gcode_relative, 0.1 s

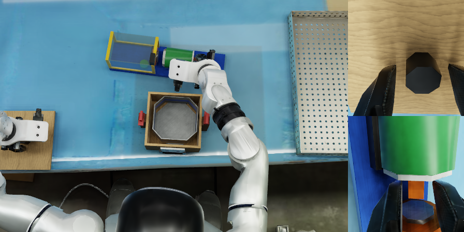R 454 -41 44, 57 20 -79, 81 -2 58, 26. L 203 381 28, -1 1 -100, -99 -12 1, 44. Camera 81 -17 955, 24 2 -97, 10 -99 0

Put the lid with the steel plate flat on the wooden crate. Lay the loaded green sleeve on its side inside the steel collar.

T1 G91 G1 X-0.4 Y0.6 Z0.1 A-0.1 B-0.2 C0.1 S22.8
T2 G91 G1 X0.0 Y0.0 Z0.0 A0.0 B0.0 C0.0 S39.0
